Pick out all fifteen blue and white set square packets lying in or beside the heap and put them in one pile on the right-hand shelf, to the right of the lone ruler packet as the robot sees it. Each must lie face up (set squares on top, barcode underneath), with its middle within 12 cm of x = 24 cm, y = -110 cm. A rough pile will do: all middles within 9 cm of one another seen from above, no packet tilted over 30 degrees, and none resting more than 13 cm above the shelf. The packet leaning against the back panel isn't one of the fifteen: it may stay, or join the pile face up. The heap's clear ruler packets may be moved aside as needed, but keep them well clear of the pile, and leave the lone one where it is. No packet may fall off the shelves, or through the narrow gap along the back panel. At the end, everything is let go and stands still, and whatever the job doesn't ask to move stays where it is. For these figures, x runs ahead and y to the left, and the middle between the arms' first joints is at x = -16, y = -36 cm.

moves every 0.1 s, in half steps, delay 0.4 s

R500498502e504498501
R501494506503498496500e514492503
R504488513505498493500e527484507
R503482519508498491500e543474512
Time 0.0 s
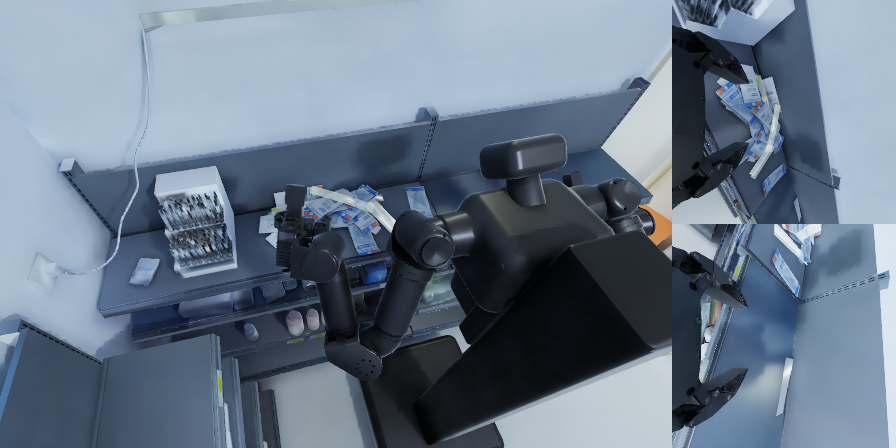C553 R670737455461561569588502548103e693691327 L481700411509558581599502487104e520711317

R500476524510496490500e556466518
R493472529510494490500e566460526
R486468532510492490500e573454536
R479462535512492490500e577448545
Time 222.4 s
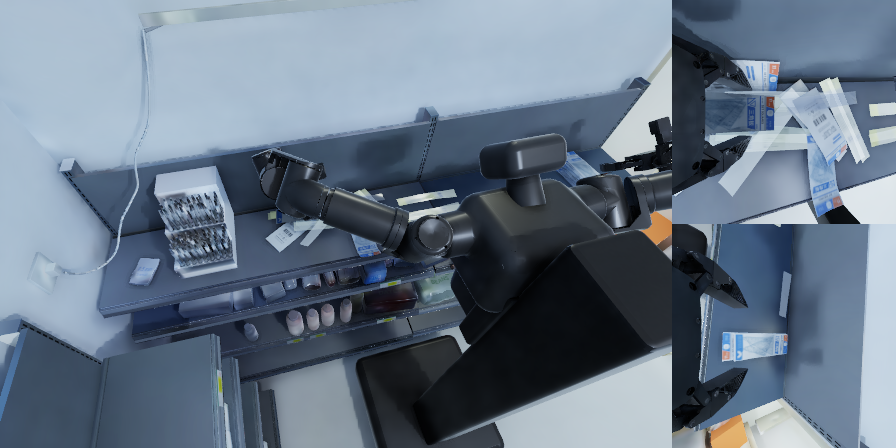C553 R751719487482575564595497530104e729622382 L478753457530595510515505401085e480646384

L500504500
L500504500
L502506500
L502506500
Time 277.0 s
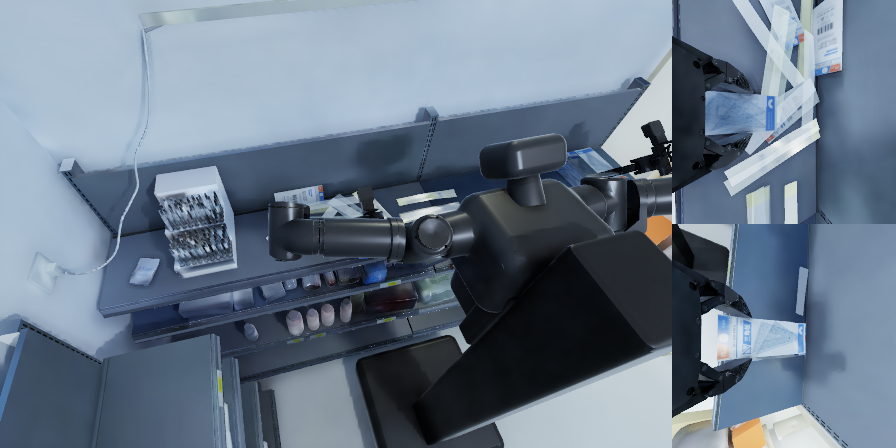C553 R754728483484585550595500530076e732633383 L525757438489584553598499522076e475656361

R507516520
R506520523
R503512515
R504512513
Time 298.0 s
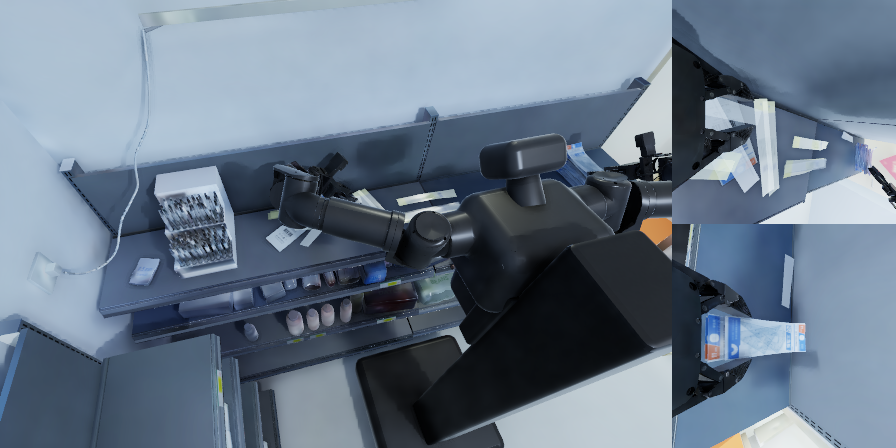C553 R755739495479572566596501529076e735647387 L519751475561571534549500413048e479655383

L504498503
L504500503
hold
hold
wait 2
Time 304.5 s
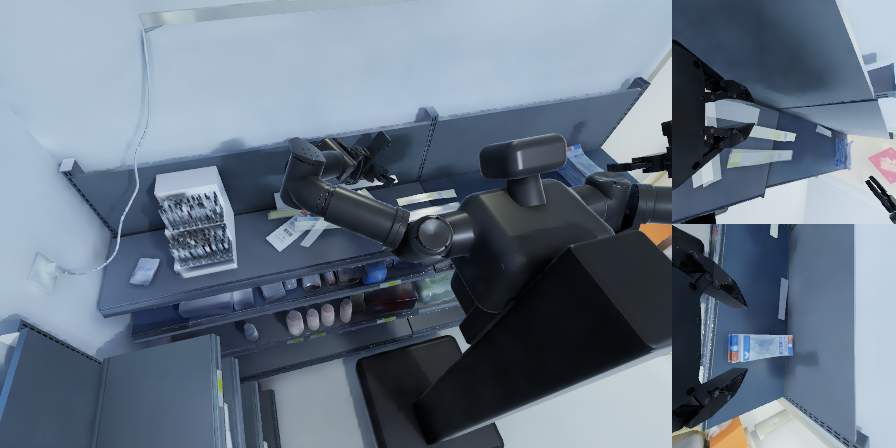C553 R752715482479572566596501529104e731635368 L561731482562568539549506413039e486641393

L656544469494504501490e597514579
L639540462494504501490e590516563
L615534460494502499490e579516549
L585526467e561512533
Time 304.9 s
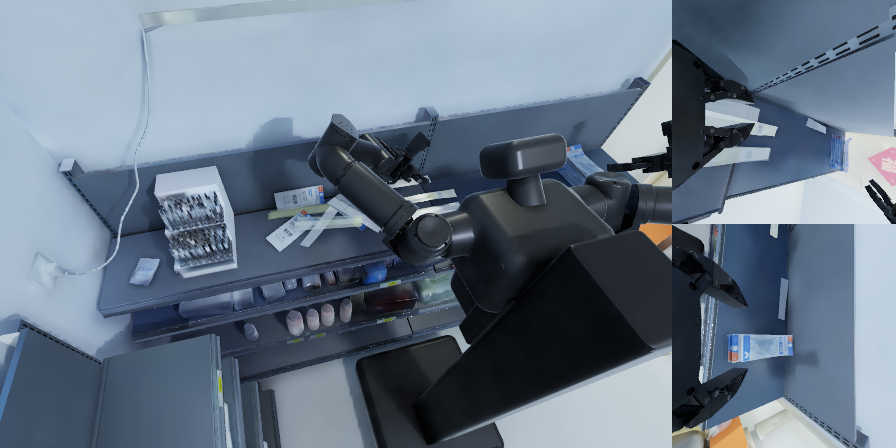C553 R752715482479572566596501529104e731635368 L594737484562569538549503413039e503640413

L553516477498502502490e537508519
L524508490e517506509
L509502497
hold
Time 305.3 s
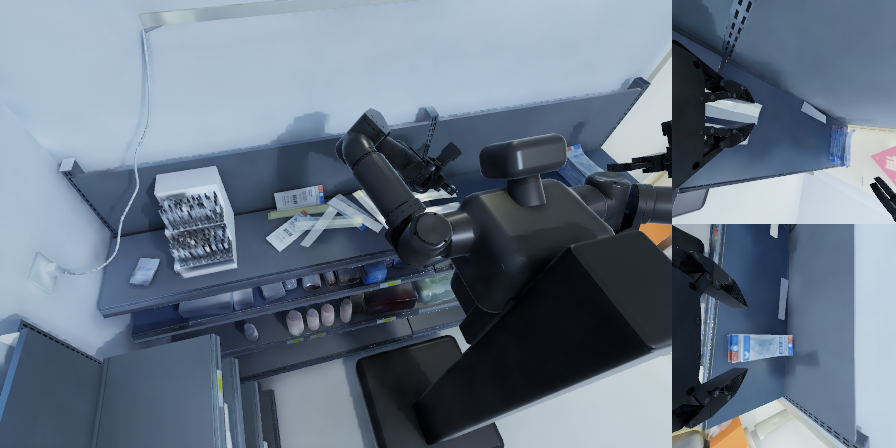C553 R752715482479572566596501529104e731635368 L616744478562570535549501413039e517642424

hold
hold
L501504508
L499508516
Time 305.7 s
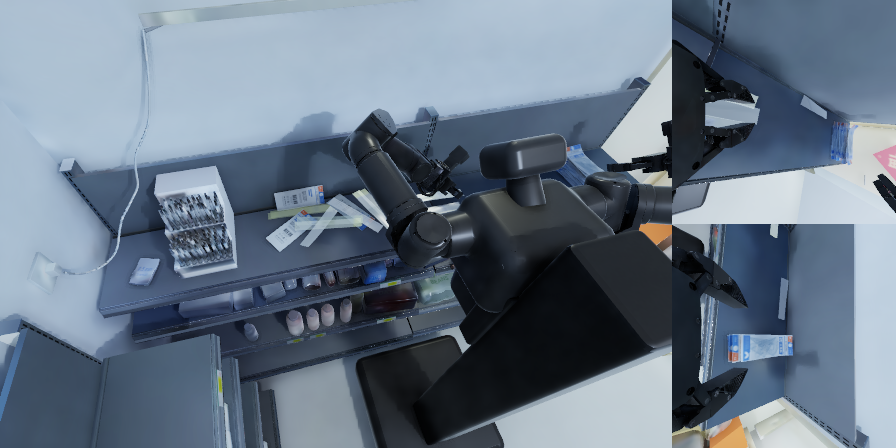C553 R752715482479572566596501529104e731635368 L619745477561571535549500413039e520643426

L496512522
L496514524e494528501
L495516526e492534501
L497508518
L495512515
L494514519
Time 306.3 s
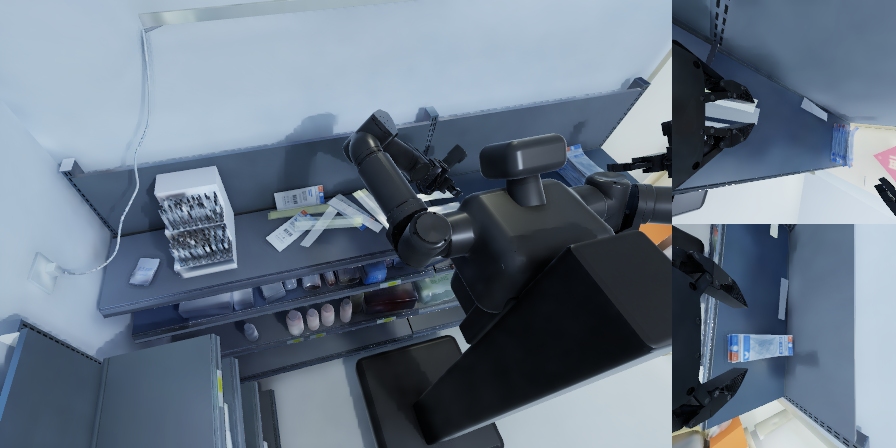C553 R752715482479572566596501529104e731635368 L618747481561571534548501412039e521645426

L496516520
L500518510e496530499
L501520506e494534499
L500518502
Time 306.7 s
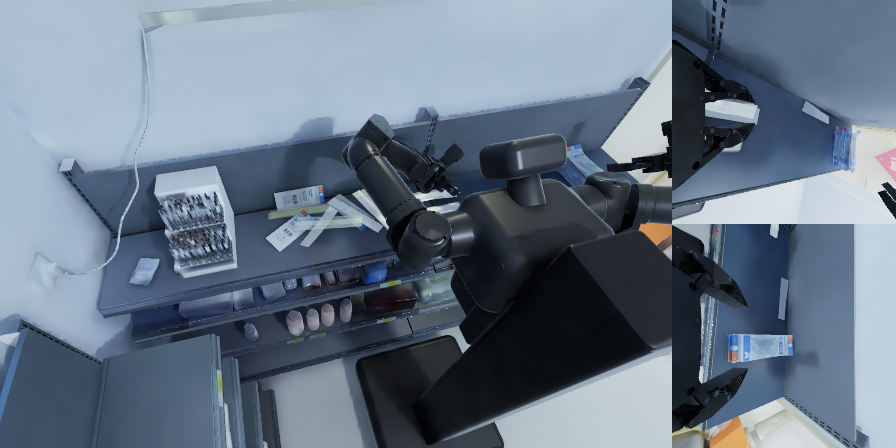C553 R752715482479572566596501529104e731635368 L617749485561571535549501413039e520650426

L500514500
L502506500498500498521
L502498500500500498521
L502496502500500500518
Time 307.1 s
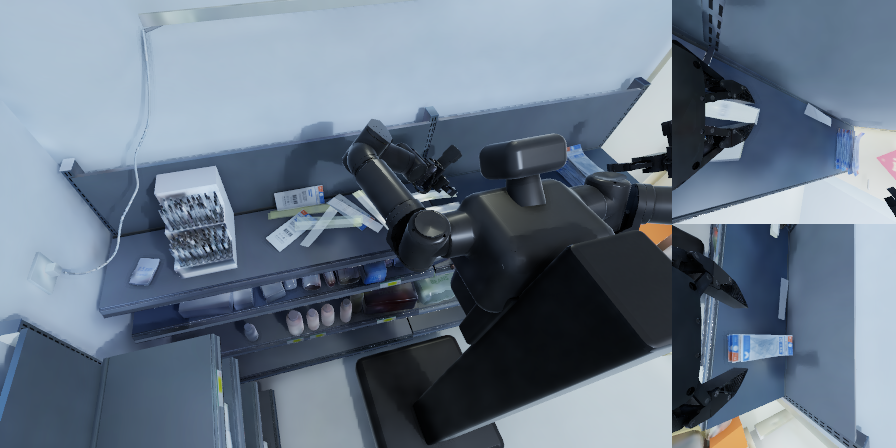C553 R752715482479572566596501529104e731635368 L617753486561571535548501413039e520654426

L500494500500500500507e489512494
L500486502e485510493
L502480500
L500462498500500498540
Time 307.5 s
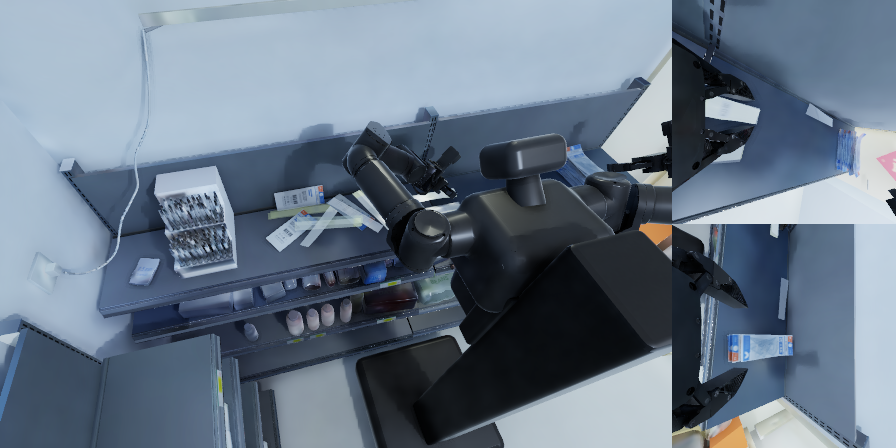C553 R752715482479572566596501529104e731635368 L617754486562571534549500413057e520655426

L496446499500500500540
L481430494502500500536
L468422484502500498518
L455422478500500498507
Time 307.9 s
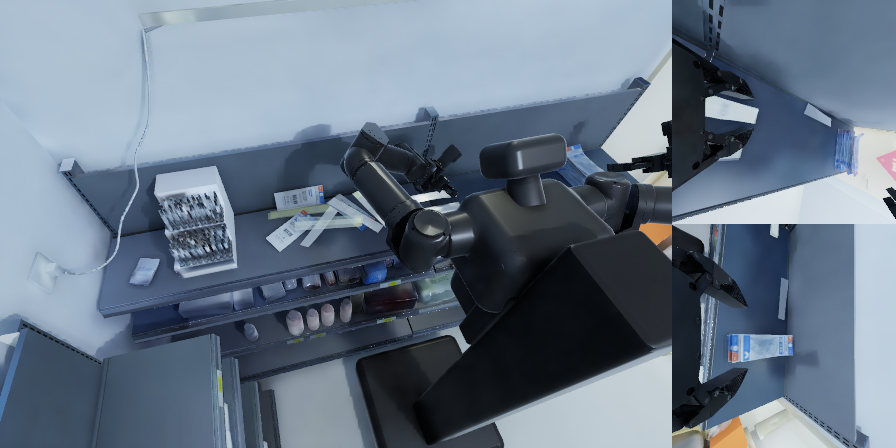C553 R752715482479572566596501529104e731635368 L617749486562571534548500412075e516653424

L451422477
L470448488
L490476500
hold
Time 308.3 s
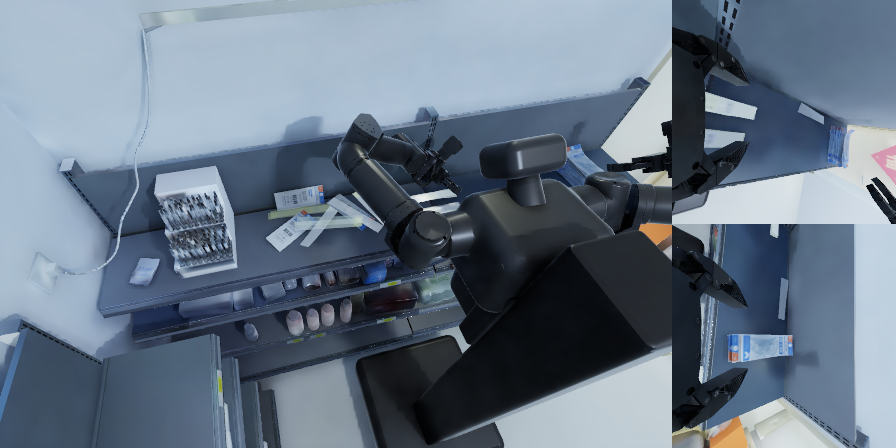C553 R752715482479572566596501529104e731635368 L612737482562571533548499412103e511646421

hold
hold
L502496498e496502497
L502486500503504494500e487510492
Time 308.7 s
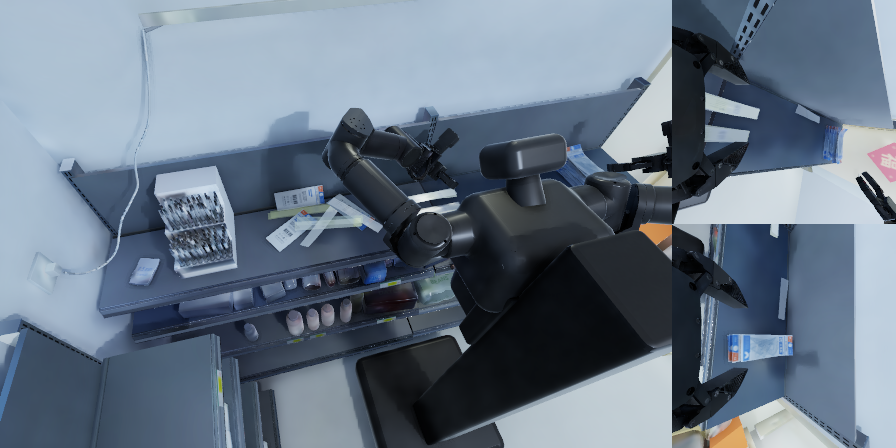C553 R752715482479572566596501529104e731635368 L608730481562571534548500412103e506642417

L499474504504508487500e471522482
L487464506506512481500e457536470
L472458507508514477500e446546460
L450460509510514479500e439552446
L424468504511514484500e437556436
L397478497512514490500e435556421
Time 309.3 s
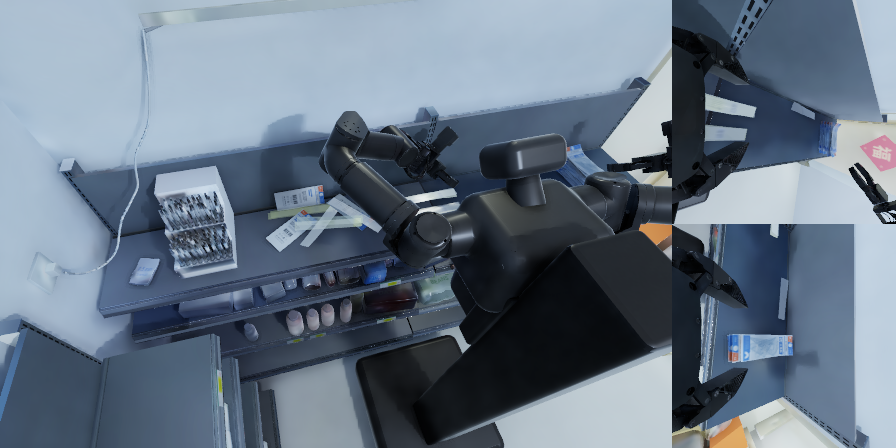C553 R752715482479572566596501529104e731635368 L608725480570565531541499409103e501646413

L368498486511514498500e437552409
L344518476509512506500e443546400
L322540460505510515500e450538393
L309556443502508525500e457528391
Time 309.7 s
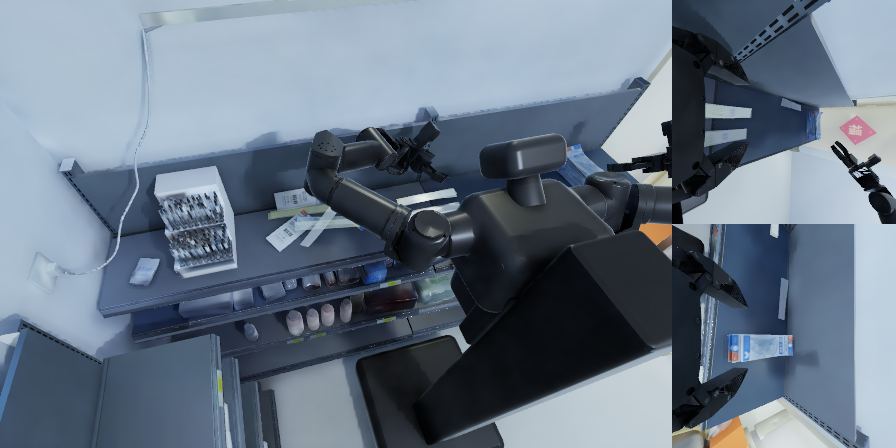C553 R752715482479572566596501529104e731635368 L592718479580554524526505403103e489656399

L304564428497506530500e465516392
L306564414490504533500e474506398
L314558407486502534500e483498405
L332548406486502534500e488492419
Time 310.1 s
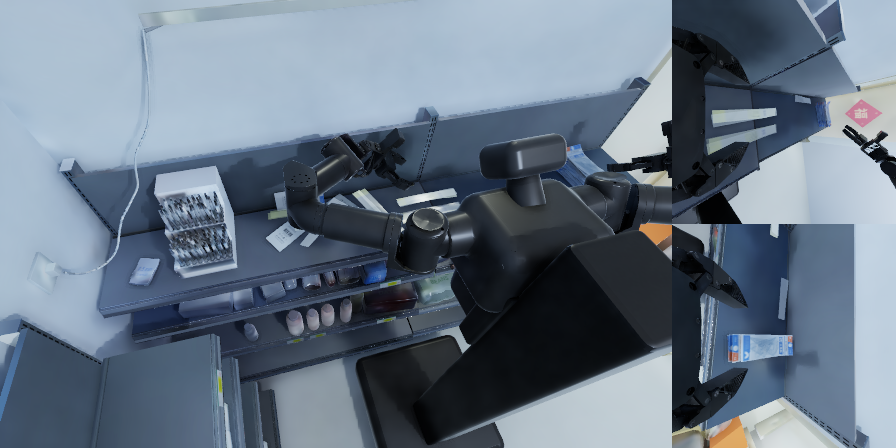C553 R752715482479572566596501529104e731635368 L562724471576562518515511402103e480662382

L357536415484500530500e494490434
L394524432486500522500e496490453
L437514458492498513500e499492471
L475506483e501496486
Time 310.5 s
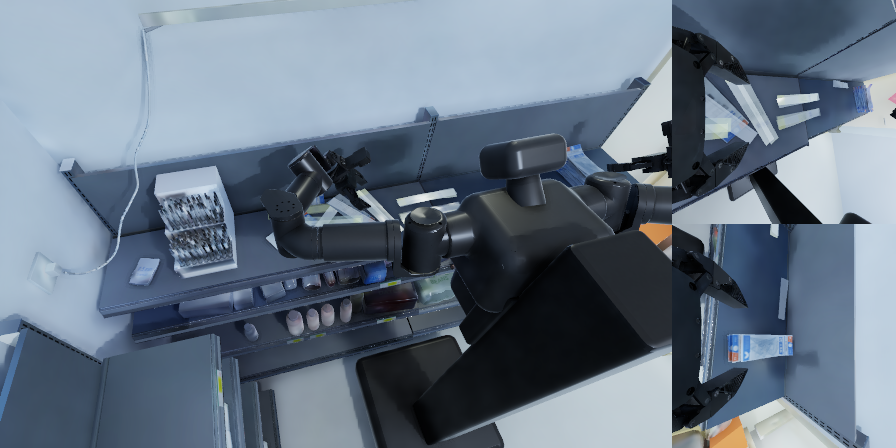C553 R752715482479572566596501529104e731635368 L525736452559580509507506400103e476662365

L493502495
hold
hold
hold
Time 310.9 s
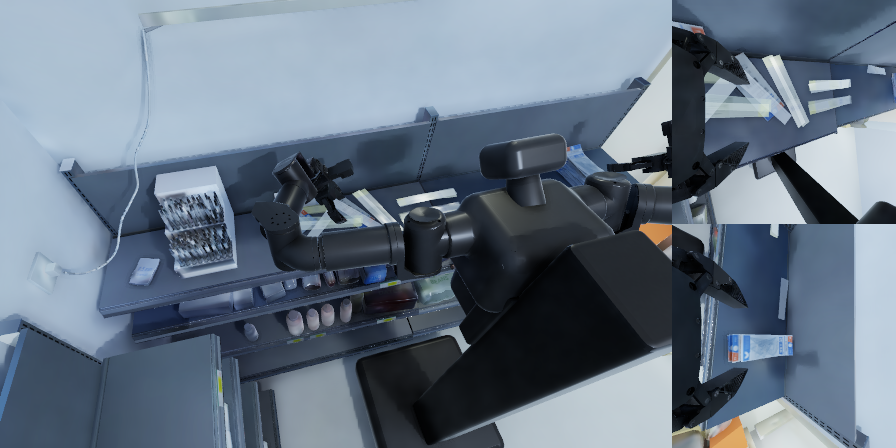C553 R752715482479572566596501529104e731635368 L511739443550587504508500400103e475661357

hold
L494528511e501510516
L491584527e506532546
L497604528e508542554
L504566509e506526532
L504520501
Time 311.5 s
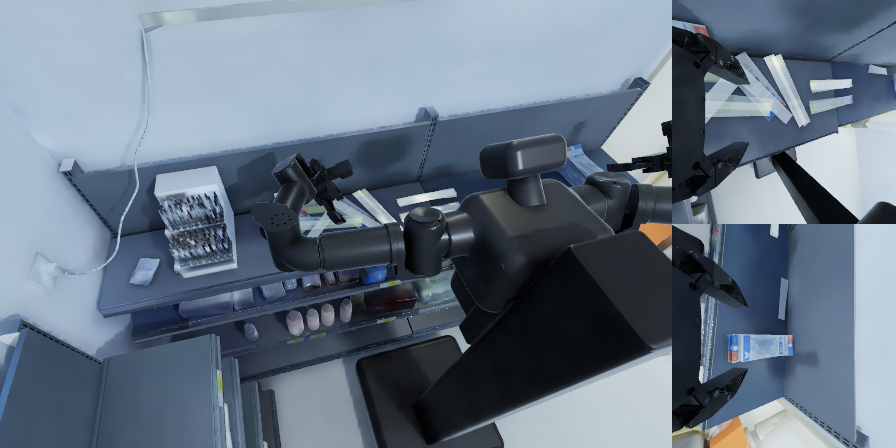C553 R752715482479572566596501529104e731635368 L510740443550587504508501400103e475662359

hold
L501500504
L501500504
L501500504
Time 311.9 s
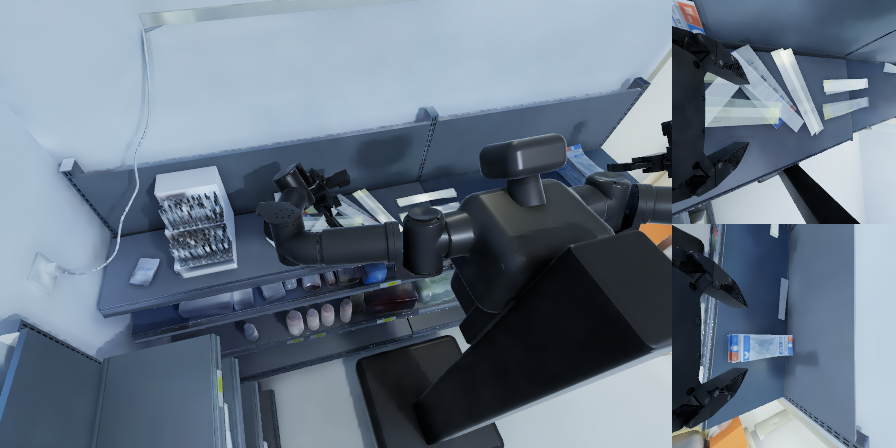C553 R752715482479572566596501529104e731635368 L509754446550587503508499400103e476666364

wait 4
L500502500500500500464
L500504500500500500464
L500506498500500500469
L500504498500500500485
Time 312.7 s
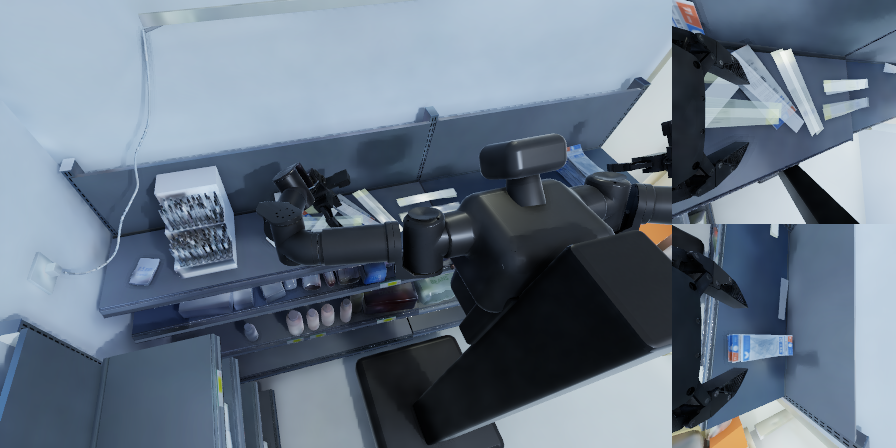C553 R752715482479572566596501529104e731635368 L509754447550587504508500400100e476667364

L500504498
L500506498
L500508498
L500506498
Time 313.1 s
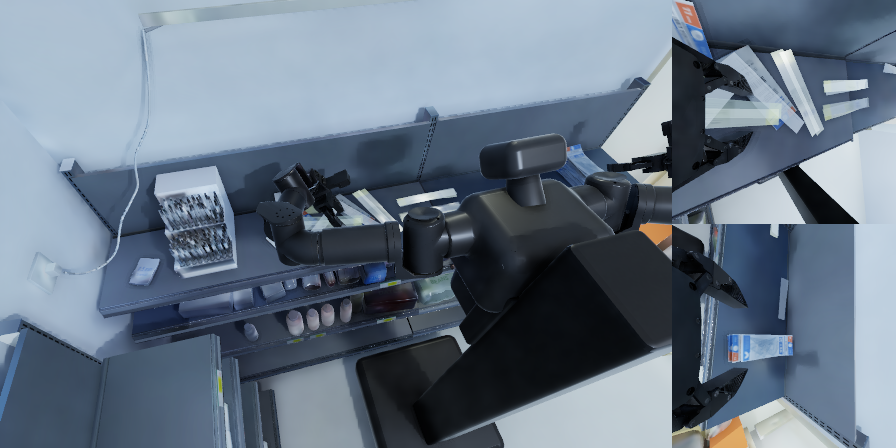C553 R752715482479572566596501529104e731635368 L509754447550587504508500400067e476667365

L500504500
L500506500
L500506498
L500506498
